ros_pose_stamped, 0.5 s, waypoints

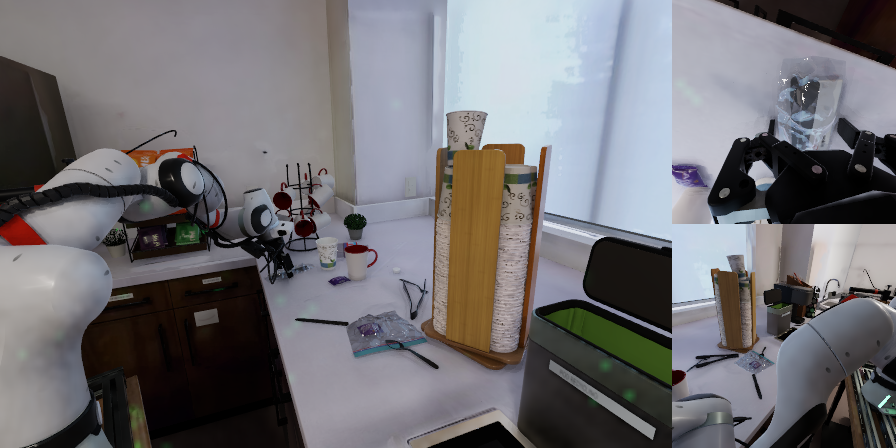R 627 517 3, 24 0 -97, -1 100 0, 84. Camera 130 -562 511, 55 79 -27, 81 -58 -5
pose: {position: {x: 0.6274, y: 0.5168, z: 0.0028}, orientation: {x: -0.002, y: 0.992, z: 0.002, w: 0.123}}
gripper: {position: 0.0837}

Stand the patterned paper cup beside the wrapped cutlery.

pose: {position: {x: 0.6439, y: 0.5096, z: 0.0647}, orientation: {x: 0.000, y: 0.990, z: 0.004, w: 0.142}}
gripper: {position: 0.0834}
